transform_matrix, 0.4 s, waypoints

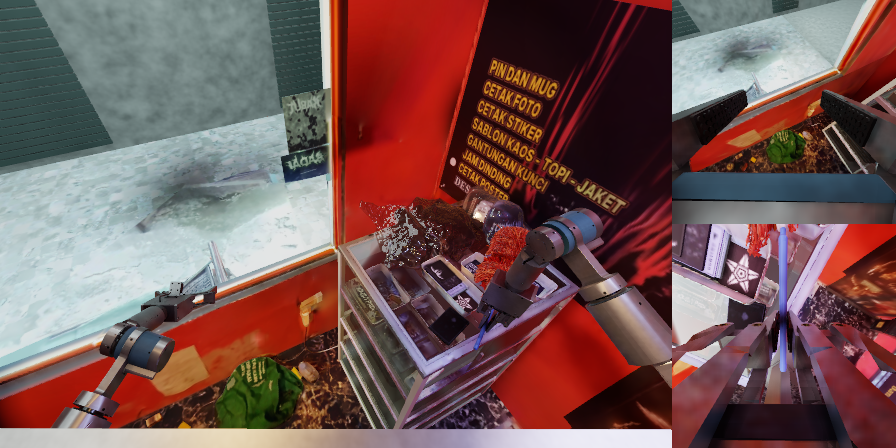R 450 -376 285, 11 -8 -99, -58 -81 0, 9. L 579 403 254, 75 2 -66, 1 -100 -2, 92. Base. Camera 50 -2 1038, 71 1 -70, 0 -100 -1
right matrix: 0.804 -0.584 0.115 0.450 -0.578 -0.812 -0.083 -0.376 0.142 0.000 -0.990 0.285; gripper: 0.009
left matrix: 0.663 0.007 0.749 0.579 -0.010 -1.000 0.018 0.403 0.749 -0.020 -0.663 0.254; gripper: 0.092
base: 0.000 0.000 0.000

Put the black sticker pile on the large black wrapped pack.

right matrix: 0.804 -0.584 0.115 0.450 -0.578 -0.812 -0.081 -0.375 0.140 -0.002 -0.990 0.283; gripper: 0.036
left matrix: 0.662 0.006 0.750 0.579 -0.012 -1.000 0.018 0.403 0.749 -0.020 -0.662 0.254
